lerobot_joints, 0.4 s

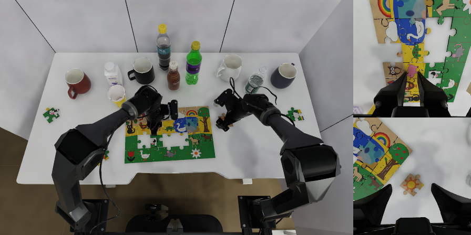R joints 9 100 -60 11 41 -42, 346 -220 42, 19 17 -97, 70 -71 1, 95. L joints -37 116 -87 2 64 50, 323 66 36, -1 -2 -100, -100 -3 1, 23. Camera 0 -8 850, 39 -1 -92, -1 -100 0
{"right_j1.pos": 8.9, "right_j2.pos": 100.1, "right_j3.pos": -59.5, "right_j4.pos": 10.5, "right_j5.pos": 40.7, "right_j6.pos": -42.1, "right_grip.pos": 95, "left_j1.pos": -37.1, "left_j2.pos": 116.2, "left_j3.pos": -87.1, "left_j4.pos": 1.8, "left_j5.pos": 63.8, "left_j6.pos": 50.5, "left_grip.pos": 24}

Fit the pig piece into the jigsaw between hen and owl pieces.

{"right_j1.pos": 7.1, "right_j2.pos": 103.9, "right_j3.pos": -63.7, "right_j4.pos": 13.5, "right_j5.pos": 46.9, "right_j6.pos": -66.1, "right_grip.pos": 96, "left_j1.pos": -37.4, "left_j2.pos": 118.3, "left_j3.pos": -87.6, "left_j4.pos": 2.2, "left_j5.pos": 62.1, "left_j6.pos": 50.1, "left_grip.pos": 11}
